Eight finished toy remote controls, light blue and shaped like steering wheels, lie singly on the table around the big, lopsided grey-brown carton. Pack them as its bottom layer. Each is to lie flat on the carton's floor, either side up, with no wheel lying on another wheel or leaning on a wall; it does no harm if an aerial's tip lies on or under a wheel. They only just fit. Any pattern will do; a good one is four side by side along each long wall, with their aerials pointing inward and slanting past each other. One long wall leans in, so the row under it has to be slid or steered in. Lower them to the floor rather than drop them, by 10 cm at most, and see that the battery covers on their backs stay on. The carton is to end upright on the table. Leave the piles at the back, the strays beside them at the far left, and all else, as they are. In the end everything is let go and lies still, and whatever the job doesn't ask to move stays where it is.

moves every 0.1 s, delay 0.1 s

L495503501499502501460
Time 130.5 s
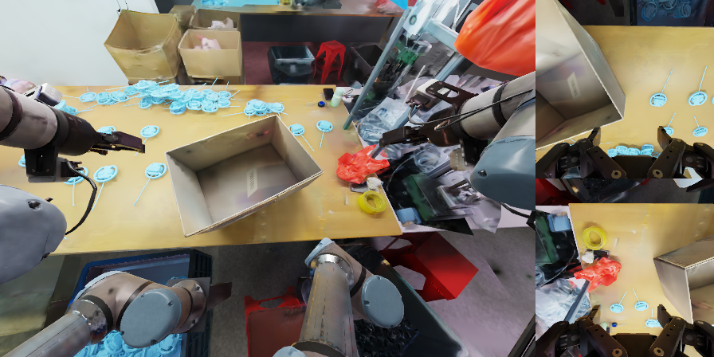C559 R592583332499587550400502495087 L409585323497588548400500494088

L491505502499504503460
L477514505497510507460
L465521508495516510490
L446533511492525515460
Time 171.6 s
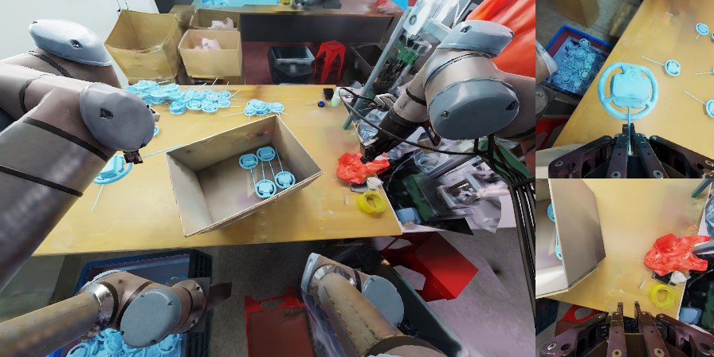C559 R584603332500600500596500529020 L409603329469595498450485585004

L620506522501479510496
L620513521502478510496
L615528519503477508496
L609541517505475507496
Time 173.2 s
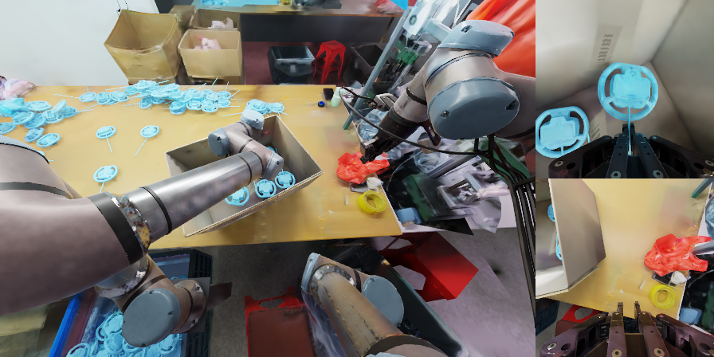C559 R584603332500600500596500529020 L471664345477595481403476498004

L501525506501486498496
L500515504500491499496
L500508502500495499496
L500504501
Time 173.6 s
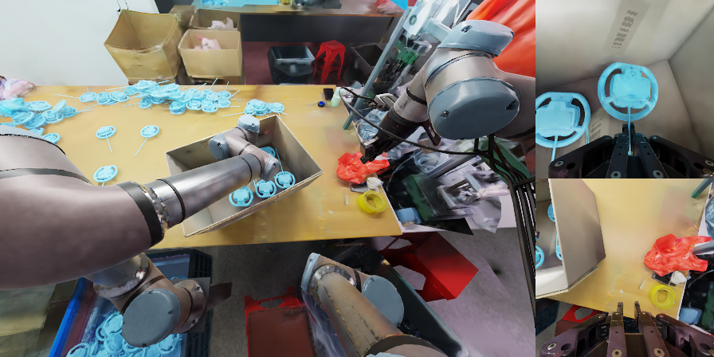C559 R584603332500600500596500529020 L472672347481596479404478483004

L500502501
hold
hold
hold
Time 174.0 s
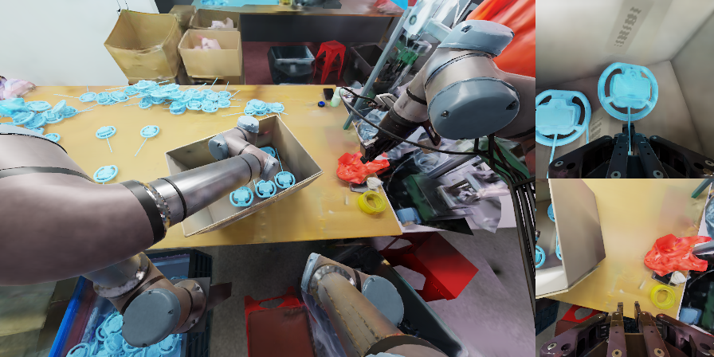C559 R584603332500600500596500529020 L472672347482596479404478482004

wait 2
L500504502
L500508504
L502516507
L503523509
L505527509
L506529509
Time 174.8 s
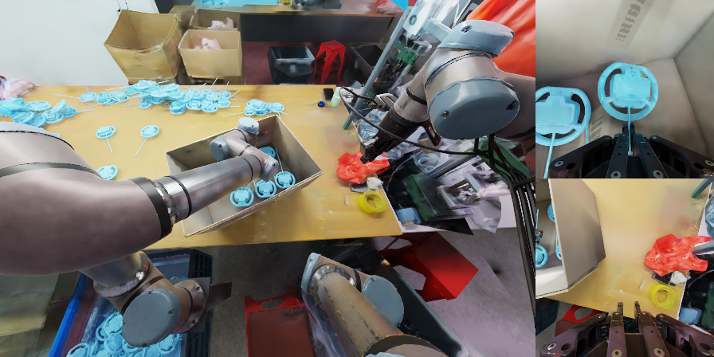C559 R584603332500600500596500529020 L472676348482596478404478482004

L506526507
L506523506
L504517504
L503512502
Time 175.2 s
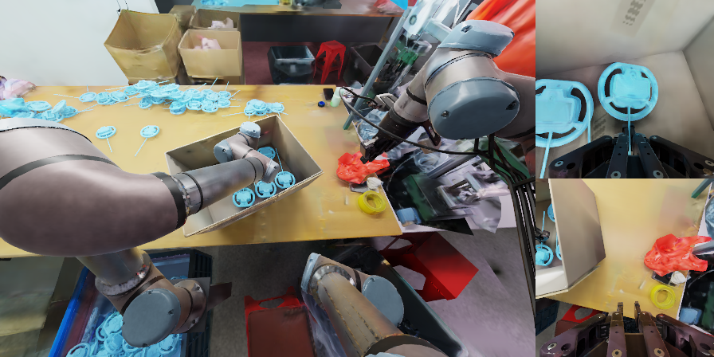C559 R584603332500600500596500529020 L473682350482596479404478482004

L502507501
L502504500
L501502500
hold
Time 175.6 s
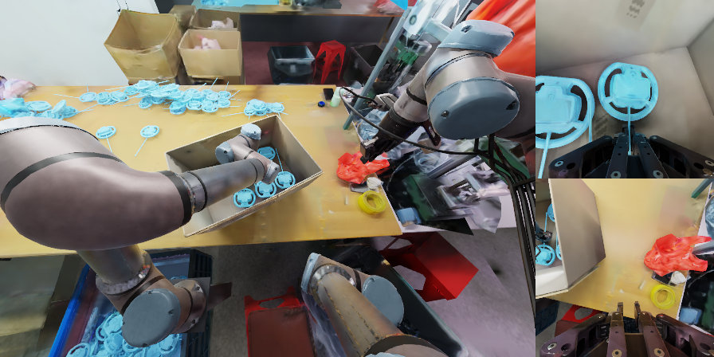C559 R584603332500600500596500529020 L474684351482596479404478482004

hold
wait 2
L500500500500500500516
L500499500500500500516
L501494500500500500516
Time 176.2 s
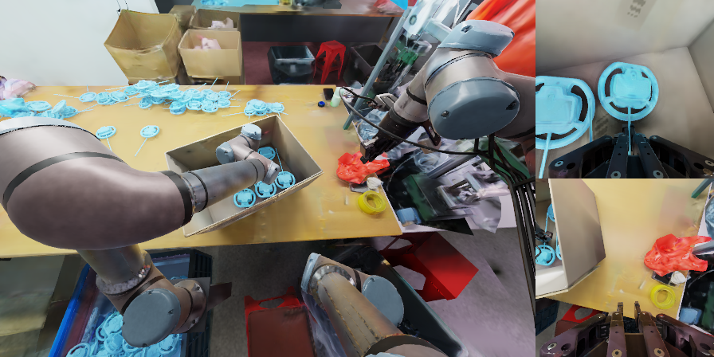C559 R584603332500600500596500529020 L474684351482596479404478482004

L503488500500500500516
L506474497500500500508
L510461496
L511441486502504500500
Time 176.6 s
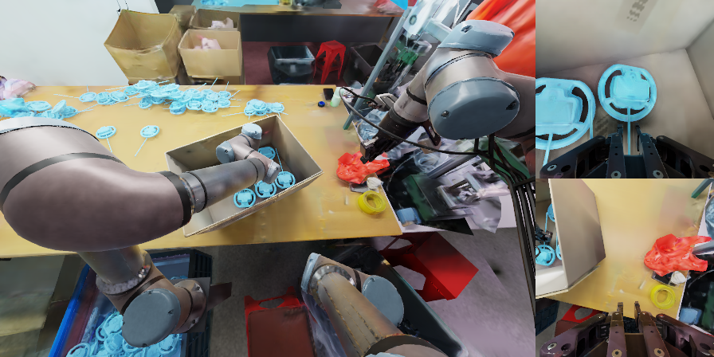C559 R584603332500600500596500529020 L474681350482596478404478482020

L512426477503507501500
L503412470505514501500
L494402465506520502500
L476397469505525501500
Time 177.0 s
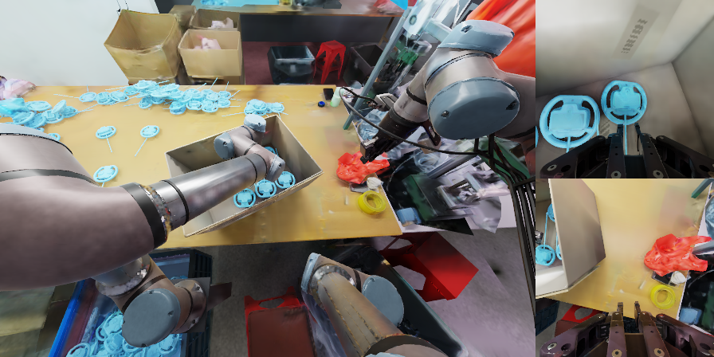C559 R584603332500600500596500529020 L477666346480596481403478487020

L461396473504529501500
L445399484502532501500
L435402492501534501500
L426406502500535501500
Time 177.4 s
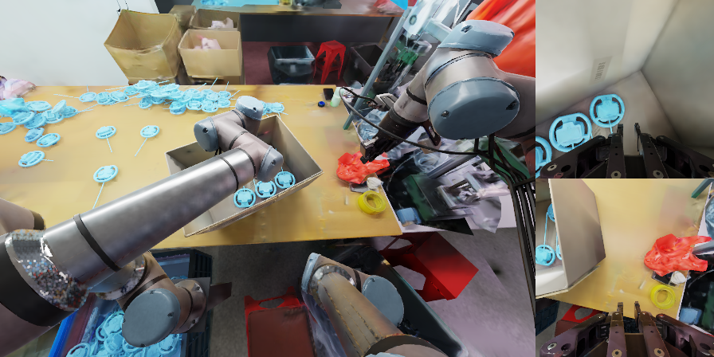C559 R584603332500600500596500529020 L469642339476596490403477509020

L419410509499535501500
L413417515498536502500
L408422520497536502500
L403432526497537502500
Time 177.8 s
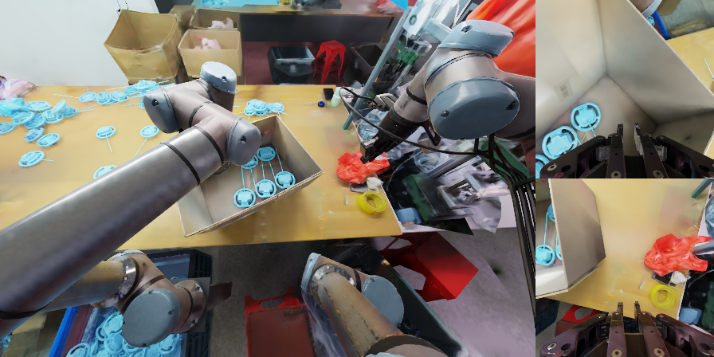C559 R584603332500600500596500529020 L451621341473596496410476537020

L399441531496538503500
L394457536495538503500
L391470540495538504500
L390488543495538504500
